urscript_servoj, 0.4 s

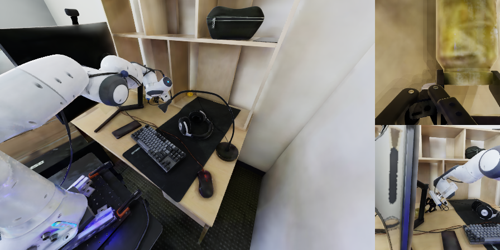R joints 14 75 11 -51 52 140 23, 779 393 37, 18 74 -65, 66 40 63, 52. Camera 160 -417 554, 62 44 -65, 58 -81 0
servoj([0.2385, 1.3087, 0.1984, -0.8962, 0.9122, 2.4403, 0.3938])
rq_move(105)

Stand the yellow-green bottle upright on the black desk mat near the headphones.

servoj([0.2406, 0.9603, 0.1161, -1.3577, 0.9546, 2.6462, 0.5998])
rq_move(222)
